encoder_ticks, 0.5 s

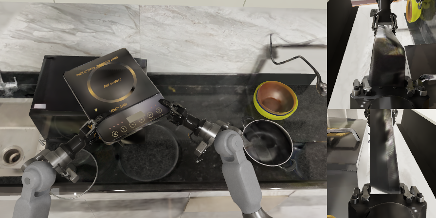R joints -21 53 12 98 -26 30 -31, 613 -44 312, 54 84 6, -8 -2 100, 54. L joints 41 -52 -33 -117 27 -22 39, 554 127 310, 71 -71 6, 9 1 -100, 63. Camera 3 -1 1250, 53 -6 -85, -3 -100 5
1805,2651,2181,3163,1757,2386,1696,54,2516,1453,1676,716,2354,1799,2490,63

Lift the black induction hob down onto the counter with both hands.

1749,2585,2203,3231,1777,2349,1718,40,2523,1451,1689,690,2341,1808,2499,40
